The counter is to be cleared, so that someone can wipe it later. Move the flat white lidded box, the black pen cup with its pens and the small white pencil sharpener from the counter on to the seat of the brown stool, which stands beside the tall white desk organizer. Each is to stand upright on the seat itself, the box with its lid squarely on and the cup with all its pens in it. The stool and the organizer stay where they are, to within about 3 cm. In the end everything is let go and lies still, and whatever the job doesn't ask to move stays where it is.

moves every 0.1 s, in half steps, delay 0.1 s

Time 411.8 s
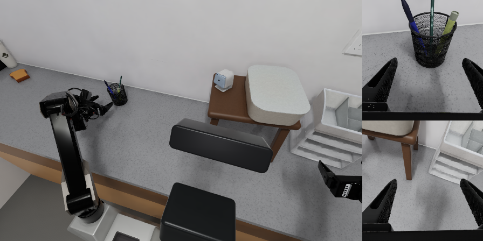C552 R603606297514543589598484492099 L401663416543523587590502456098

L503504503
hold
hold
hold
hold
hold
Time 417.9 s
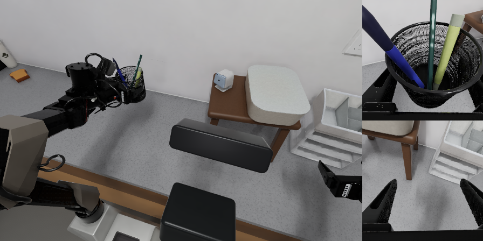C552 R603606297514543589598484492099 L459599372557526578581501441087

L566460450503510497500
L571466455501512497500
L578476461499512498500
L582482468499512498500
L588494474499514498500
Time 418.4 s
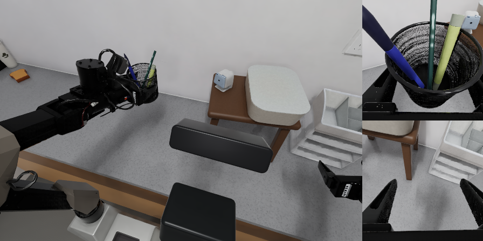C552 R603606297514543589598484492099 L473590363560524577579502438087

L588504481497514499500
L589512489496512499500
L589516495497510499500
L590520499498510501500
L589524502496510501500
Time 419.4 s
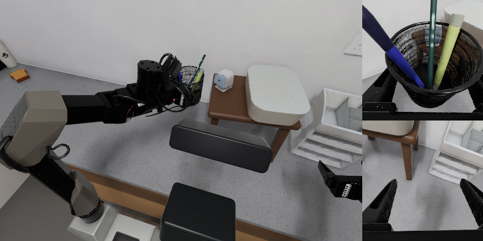C552 R603606297514543589598484492099 L510592361570523568570501429087

L585526503499508503500
L585528503497506503500
L585528503497506503500
L583530502497508503500
L574530500499506503500
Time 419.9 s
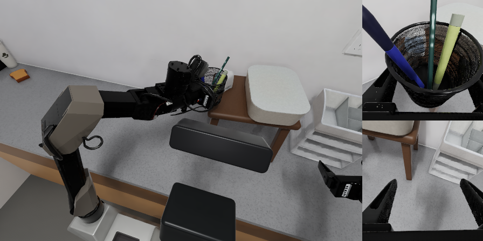C552 R603606297514543589598484492099 L528595362573523564566500425087

L557526500499504503500
L543530502
L531532504
L525530506498502501500
L522526503
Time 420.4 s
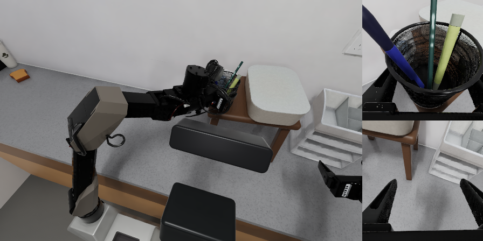C552 R603606297514543589598484492099 L539600363574524563564500423087

L518520504
L511518502
L506518500
L502520499
L502524499
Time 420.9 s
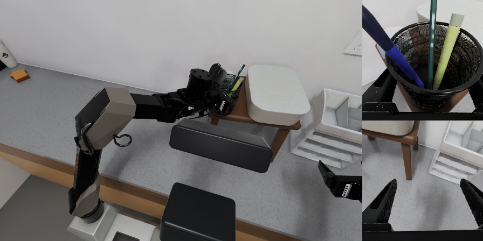C552 R603606297514543589598484492099 L541603364575523562564500423087

L502520499
L504514499498500501514
L502512499499500503513
L502512499499502503509
L502512499
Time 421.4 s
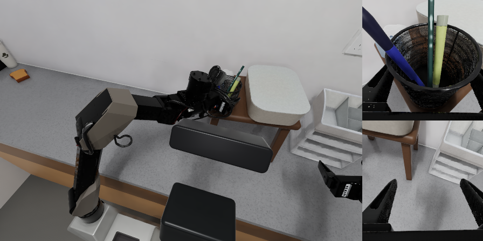C552 R603606297514543589598484492099 L542604364575522562564500423099

L502512499
L500510500
L500508500
L500506500
hold
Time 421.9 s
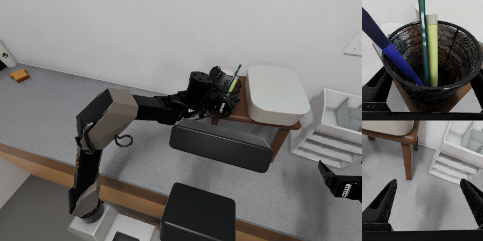C552 R603606297514543589598484492099 L542605363575523562563500423099

hold
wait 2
L486496490
L473492477
L459480465
L452468459
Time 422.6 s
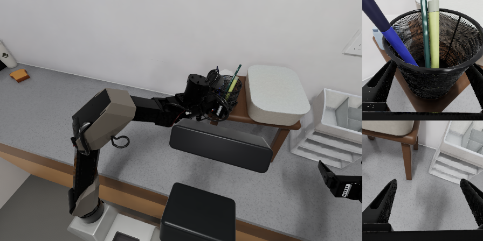C552 R603606297514543589598484492099 L539607361575525561563500423099

L449460456
L448458458
L447450461
L444444464
L437432464
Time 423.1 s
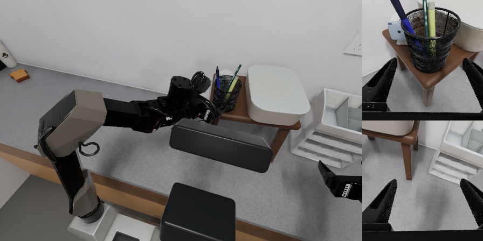C552 R603606297514543589598484492099 L527601353575525561563501422099

L431424464
L441432469503500495500
L452442476503498495500
L474464486
L491480492
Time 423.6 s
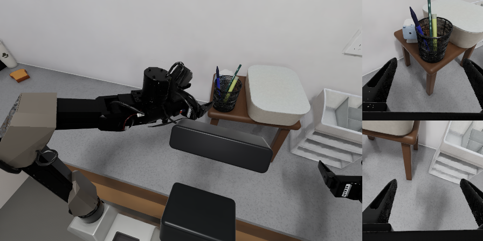C552 R603606297514543589598484492099 L514590347575525562564501423099

L499490496
L499494498
L499494498
L499494498
L499496498
L500496500
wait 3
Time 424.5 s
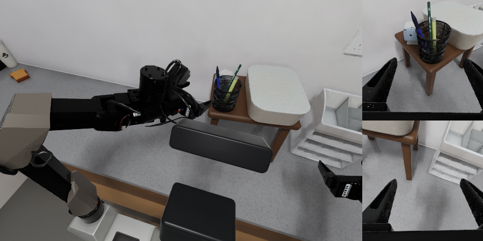C552 R603606297514543589598484492099 L514588346575524562564501423099

hold
hold
hold
hold
hold
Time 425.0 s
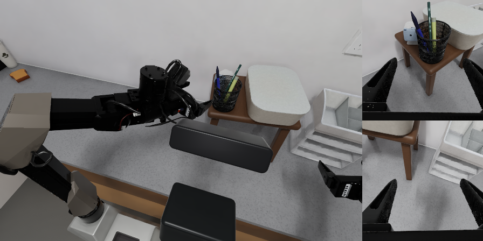C552 R603606297514543589598484492099 L514588346575524562564501423099

hold
hold
hold
hold
hold
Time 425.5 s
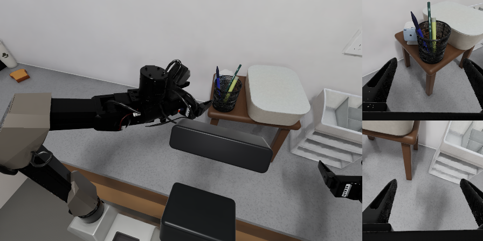C552 R603606297514543589598484492099 L514588346575524562564501423099

done
